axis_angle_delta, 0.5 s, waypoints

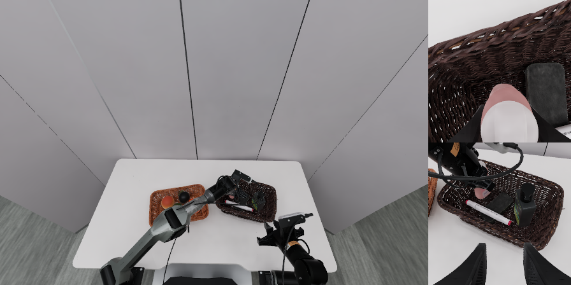R 165 -266 272, 74 17 -65, 22 -98 -1, 32. L 392 -154 100, 35 -22 -91, -53 -85 0, 30. Camera -64 -50 1000, 66 0 -75, 1 -100 1

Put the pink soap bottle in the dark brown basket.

right position: 0.0 0.0 0.0; gripper: 3.3
left position: 0.3 -0.4 -2.0; rotation: -0.52 -0.82 -0.26 1.4; gripper: 0.0
